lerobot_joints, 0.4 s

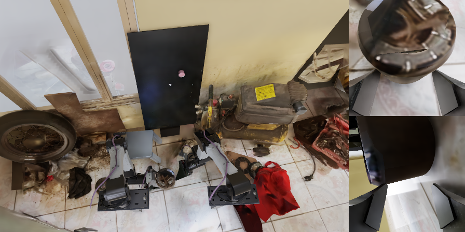R joints 16 208 104 15 -67 -8, 166 -20 51, -25 88 -39, 26 -33 -91, 76. L joints 11 209 88 8 69 113, 153 113 48, 5 -94 -34, -100 -6 3, 87. Camera -112 34 1413, 46 -3 -89, -4 -100 1
{"right_j1.pos": 16.1, "right_j2.pos": 208.4, "right_j3.pos": 104.3, "right_j4.pos": 15.2, "right_j5.pos": -66.7, "right_j6.pos": -8.2, "right_grip.pos": 87, "left_j1.pos": 11.2, "left_j2.pos": 208.7, "left_j3.pos": 88.0, "left_j4.pos": 8.1, "left_j5.pos": 68.9, "left_j6.pos": 112.5, "left_grip.pos": 100}

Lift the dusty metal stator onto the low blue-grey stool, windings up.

{"right_j1.pos": 14.3, "right_j2.pos": 208.0, "right_j3.pos": 104.0, "right_j4.pos": 9.4, "right_j5.pos": -66.6, "right_j6.pos": -12.8, "right_grip.pos": 88, "left_j1.pos": 16.7, "left_j2.pos": 209.5, "left_j3.pos": 87.4, "left_j4.pos": 10.0, "left_j5.pos": 64.0, "left_j6.pos": 112.2, "left_grip.pos": 100}
